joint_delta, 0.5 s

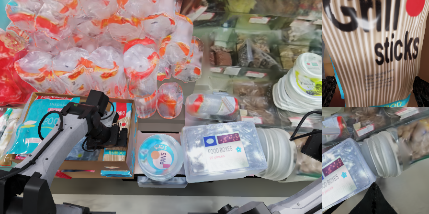R joints -59 79 91 -82 -21 -29, 198 -436 1012, 48 -10 -87, -41 -90 -12, 0. L joints -11 87 62 -62 15 -11, 250 136 832, -1 -27 -96, -1 -96 27, 93. Camera -8 -20 1587, 48 -1 -88, 1 -100 1

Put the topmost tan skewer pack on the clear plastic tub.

L476506523473435473495
